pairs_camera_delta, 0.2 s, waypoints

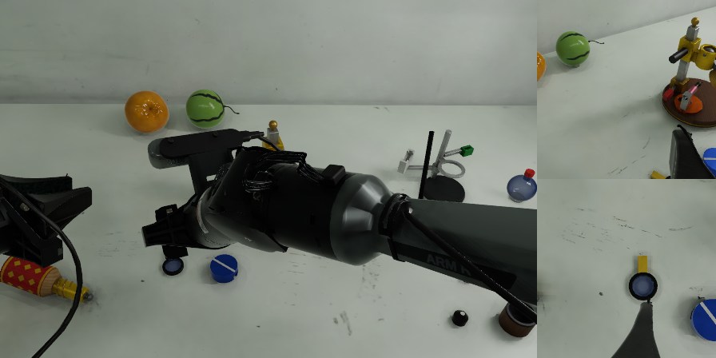R -81 57 542, -32 20 92, 91 -19 36, 58. L -204 15 465, 53 -30 80, 83 37 -41, 25. Camera 527, 1 -74 -67

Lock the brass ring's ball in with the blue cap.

R: position x=+5 y=+28 z=+3 rotation rx=-4.3 ry=+8.7 rz=+3.0 grip=+1 | L: position x=+0 y=+0 z=+0 grip=-1
